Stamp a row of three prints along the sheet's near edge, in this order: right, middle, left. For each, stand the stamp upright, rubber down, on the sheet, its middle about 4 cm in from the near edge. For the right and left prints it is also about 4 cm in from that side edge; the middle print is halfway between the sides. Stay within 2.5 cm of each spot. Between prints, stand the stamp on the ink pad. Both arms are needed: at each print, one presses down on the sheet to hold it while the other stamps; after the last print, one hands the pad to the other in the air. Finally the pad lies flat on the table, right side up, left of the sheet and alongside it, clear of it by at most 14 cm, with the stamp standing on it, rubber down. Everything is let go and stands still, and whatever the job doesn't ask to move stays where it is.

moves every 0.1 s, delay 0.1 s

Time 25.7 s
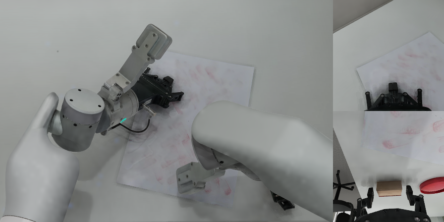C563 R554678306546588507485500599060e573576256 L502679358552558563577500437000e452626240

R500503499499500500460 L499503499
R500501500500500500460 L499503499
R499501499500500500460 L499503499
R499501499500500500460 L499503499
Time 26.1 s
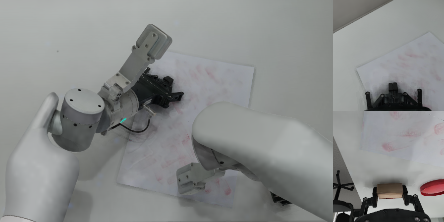C563 R554678306546588507485500599045e573576256 L502679358552558563577500436000e452626240

R499501499500500500460 L499503499
L499503499
L499503499
L499503499
L499503499
L499503499
L499503499
L499503499
L499503499
R500494499 L499503499
R500487499 L499503499
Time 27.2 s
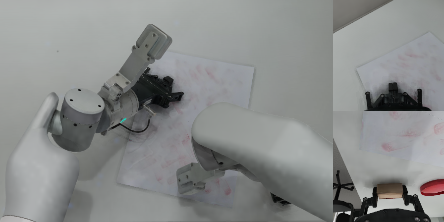C563 R554678306546588507484500599045e575575256 L502679358552558563577500436000e452626240

R498477501504505508490 L499503499
R497472503509511515490 L499503499
R492475503512515521490 L499503499
R484482501513516525490e557505486 L499503499
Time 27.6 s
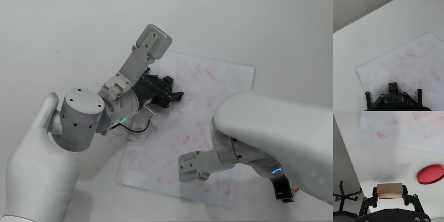C563 R551669306531594512498488599045e587574253 L502679358552558563577500436000e452626240

R481491500513517526490e556524483 L499503499
R481496500513517525490 L499503499
R480501497512517526490 L499503499
R482502496512517526490 L499503499
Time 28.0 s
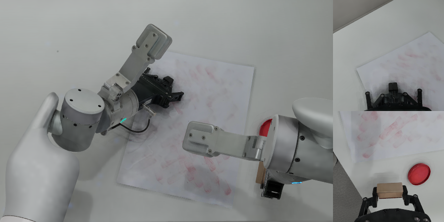C563 R542667306499596527529475592045e607585246 L502679358552558563577500436000e452626240

R483500499514518526490 L499503499
R484504496512518526490 L499503499
R481504495512517526490e522535467 L499503499
R483504495512517526490e518523470 L499503499
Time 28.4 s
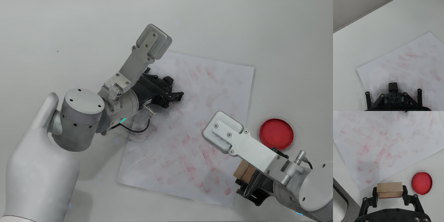C563 R533666307473583549561475575045e619605234 L502679358552558563577500436000e452626240

R485504497513517524490 L499503499
R483507496512517525490 L499503499
R481512495511516524490 L499503499
R482517495511516523490 L499503499
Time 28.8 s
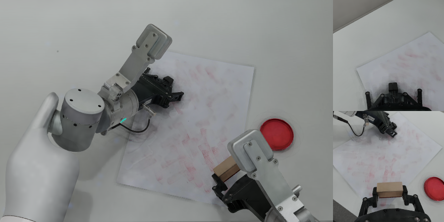C563 R526666308462558572584489553045e622616224 L502679358552558563577500436000e452626240

R487522495507510516490 L499503499
R495528494502505507490 L499503499
R500519500500503502490 L499503499
R500513499 L499503499
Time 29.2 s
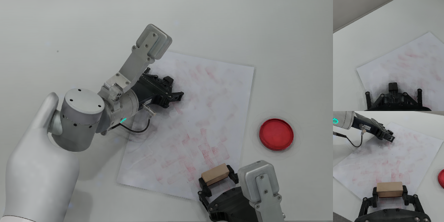C563 R523674306462547580590500544045e619624219 L502679358552558563577500436000e452626240

R501506501 L499503499
R501503501 L499503499
L499503499
L499503499
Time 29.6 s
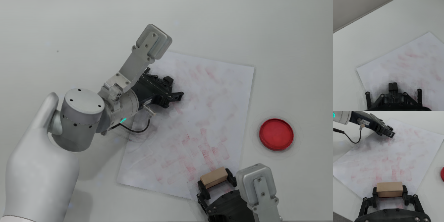C563 R523675306462547580590500543045e619625219 L502679358552558563577500436000e452626240

L499503499
L499503499
L499503499
L499503499
L499503499
R500502500 L499503499
R500503500 L499503499
R500503499 L499503499
L499503499
L499503499
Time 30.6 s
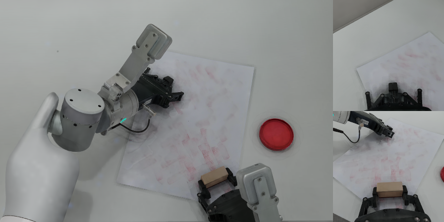C563 R523676306462547580590500543045e618625219 L502679358552558563577500436000e452626240

L499503499
L499503499
L499503499
L499503499
L499503499
R500501500 L499503499
R500502500 L499503499
R500503500 L499503499
R500503500 L499503499
R500504499 L499503499
R500504499 L499503499
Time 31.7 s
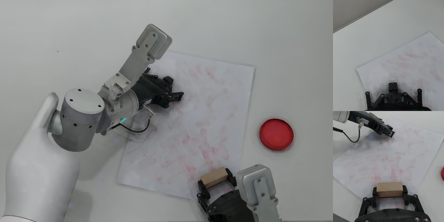C563 R523676307462547580590500543045e618626219 L502679358552558563577500436000e452626240

R500500500 L499503499
L499503499
L499503499
L499503499
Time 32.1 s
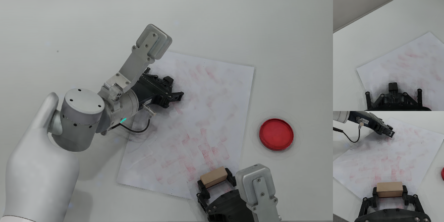C563 R523676307462547580590500543045e618626219 L502679358552558563577500436000e452626240

L499503499
L499503499
L499503499
R500501500 L499503499
L499503499
R500495500 L499503499
R500489500 L499503499
R513480510 L499503499
R525473520 L499503499
